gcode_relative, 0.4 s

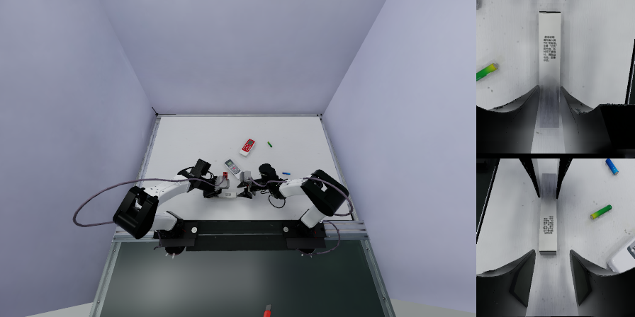R 183 6 53, -2 94 -35, 100 2 0, 44. L 175 114 41, -1 -67 -74, -100 -2 3, 26. Camera -171 21 957, 52 -1 -85, -1 -100 1

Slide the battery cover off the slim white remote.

T1 G91 G1 X-0.6 Y5.9 Z-9.9 A0.0 B0.0 C0.0 S43.5
T2 G91 G1 X-0.4 Y-0.9 Z-2.9 A0.1 B-0.1 C0.0 S0.0
